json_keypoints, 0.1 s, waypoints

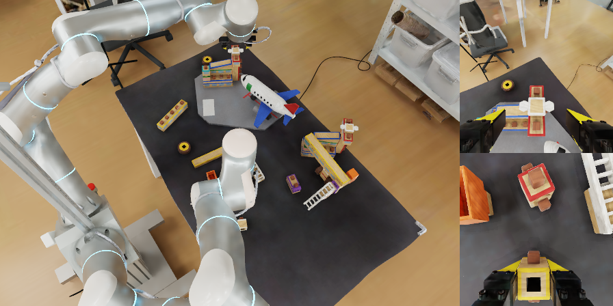R 504 -188 23, 0 0 -100, 92 -38 0, 31. L 814 276 227, 25 43 -87, 86 -51 0, 77. Camera 181 -611 1260, 28 41 -87, 83 -56 0
{"right": {"points": [503.8, -187.5, 142.9, 480.0, -178.1, 22.9, 527.3, -197.6, 22.9]}, "left": {"points": [783.6, 224.8, 330.8, 855.8, 251.5, 226.8, 772.5, 301.1, 226.9]}}

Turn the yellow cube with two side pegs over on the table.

{"right": {"points": [504.8, -185.9, 146.9, 495.2, -182.2, 26.9, 514.3, -190.1, 26.9]}, "left": {"points": [782.4, 226.5, 331.2, 852.8, 252.9, 226.5, 772.1, 302.0, 227.2]}}
